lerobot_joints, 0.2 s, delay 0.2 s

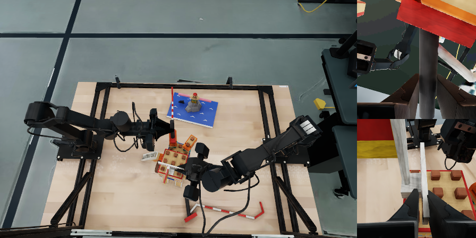R joints 30 101 90 -28 36 26, -145 16 269, 22 83 -52, 97 -25 0, 5. L joints 4 76 27 51 2 159, 16 54 252, 2 -100 2, 93 1 -37, 16. Camera -307 13 1034, 42 1 -91, 2 -100 0
{"right_j1.pos": 29.7, "right_j2.pos": 101.4, "right_j3.pos": 89.5, "right_j4.pos": -28.0, "right_j5.pos": 36.4, "right_j6.pos": 25.9, "right_grip.pos": 6, "left_j1.pos": 3.9, "left_j2.pos": 75.9, "left_j3.pos": 26.6, "left_j4.pos": 50.8, "left_j5.pos": 1.6, "left_j6.pos": 158.5, "left_grip.pos": 20}

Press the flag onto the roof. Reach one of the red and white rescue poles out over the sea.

{"right_j1.pos": 29.9, "right_j2.pos": 101.5, "right_j3.pos": 89.1, "right_j4.pos": -27.4, "right_j5.pos": 37.3, "right_j6.pos": 26.4, "right_grip.pos": 0, "left_j1.pos": 4.0, "left_j2.pos": 75.6, "left_j3.pos": 26.9, "left_j4.pos": 50.5, "left_j5.pos": 1.8, "left_j6.pos": 158.5, "left_grip.pos": 37}
